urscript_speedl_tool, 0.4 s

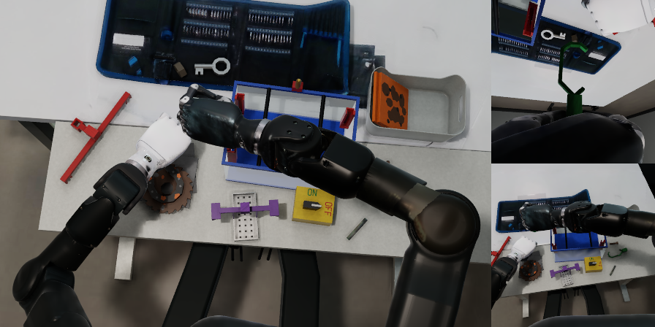R -79 960 364, -21 71 67, -96 -2 -28, 15, tips -33 91 166, -36 132 177, -33 94 115, -52 95 112, -70 99 108. L -138 1224 356, 12 97 23, 64 -25 72, 23, tips 4 92 163, 5 139 176, 14 99 111, 32 102 111, 50 107 111. Camera 1279, 0 97 25, 100 0 0

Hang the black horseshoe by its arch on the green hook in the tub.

speedl(in_tool([0.026, 0.023, 0.012, -0.29, -0.02, -0.24]), a=5) # right
rq_move(255) # right
set_thumb([0.000, 0.000, 0.000]) # right
set_index([0.000, 0.000, 0.000]) # right
set_middle([0.000, 0.000, 0.000]) # right
set_ring([0.000, 0.000, 0.000]) # right
set_little([0.000, 0.000, 0.000]) # right
speedl(in_tool([-0.031, -0.108, -0.040, 0.19, -0.03, 0.32]), a=5) # left
rq_move(165) # left
set_thumb([0.000, 0.000, 0.000]) # left
set_index([0.000, 0.000, 0.000]) # left
set_middle([0.000, 0.000, 0.000]) # left
set_ring([0.000, 0.000, 0.000]) # left
set_little([0.000, 0.000, 0.000]) # left
